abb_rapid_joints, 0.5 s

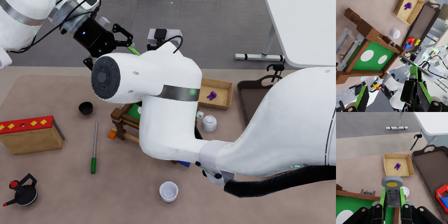R joints 35 3 14 -111 -56 114 86, 531 -73 236, 65 -38 -66, -30 -93 24, 26. L joints -26 16 16 -91 -54 94 -16, 563 77 252, -25 -73 -64, 41 -68 61, 87. Camera 12 -52 743, 63 2 -78, 3 -100 0
T_ROB_R: MoveAbsJ [35.4,2.9,14.1,-111.3,-55.6,114.0,86.2], vmax, fine, tool0;
T_ROB_R: g_MoveTo 26.4;
T_ROB_L: MoveAbsJ [-26.3,16.2,15.5,-91.1,-54.1,93.9,-16.4], vmax, fine, tool0;
T_ROB_L: g_MoveTo 87.2;

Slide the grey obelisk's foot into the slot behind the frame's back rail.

T_ROB_R: MoveAbsJ [36.5,8.4,14.2,-106.8,-63.1,114.8,100.8], vmax, fine, tool0;
T_ROB_R: g_MoveTo 0.4;
T_ROB_L: g_MoveTo 87.6;
